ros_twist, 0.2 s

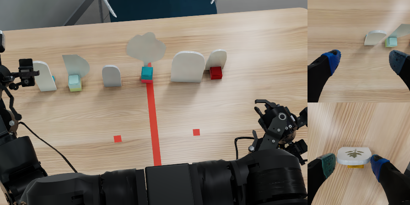R 211 -344 86, 13 -39 -91, -95 -31 0, 47. L 415 318 222, 67 -2 -74, -3 -100 0, 71. Camera -154 39 1120, 44 -5 -90, -11 -99 0

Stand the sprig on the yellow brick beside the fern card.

right_twist: {linear: {x: 0.058, y: -0.005, z: 0.027}, angular: {x: -0.07, y: -0.03, z: 0.22}}
right_gripper: {position: 0.002}
left_twist: {linear: {x: 0.000, y: 0.000, z: 0.000}, angular: {x: 0.00, y: 0.00, z: 0.00}}
left_gripper: {position: 0.071}
